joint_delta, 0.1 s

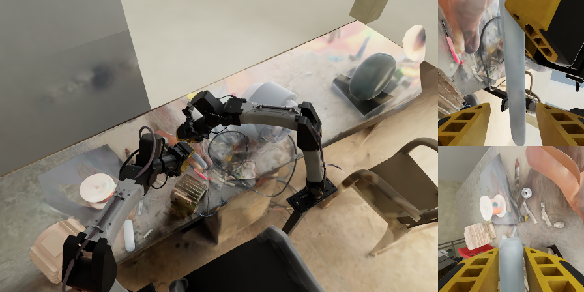R joints 40 112 100 -31 -19 58, 380 -13 222, 32 70 -64, -4 -67 -75, 24. L joints -45 97 81 -22 28 -70, 285 8 242, 17 -82 -55, 11 -54 84, 47. Camera -194 189 1037, 48 -31 -82, -52 -85 2

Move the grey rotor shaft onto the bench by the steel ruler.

R500500500500500500476 L493534531506468471499
